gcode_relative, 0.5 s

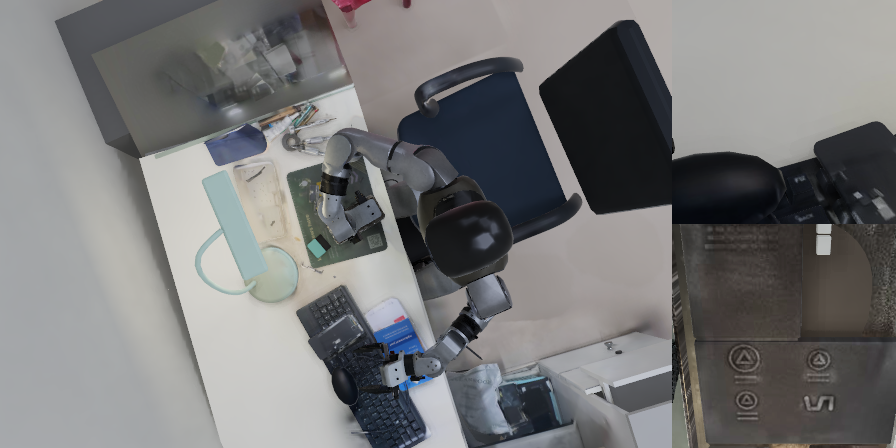R 183 -117 35, -15 -2 -99, -11 99 -1, 71. L 300 211 129, 93 -24 -27, -24 -97 4, 82. Camera 242 -58 1486, -2 -5 -100, -92 40 0

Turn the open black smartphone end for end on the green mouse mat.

T1 G91 G1 X0.5 Y4.0 Z-4.4 A0.4 B0.0 C39.8 S55.2
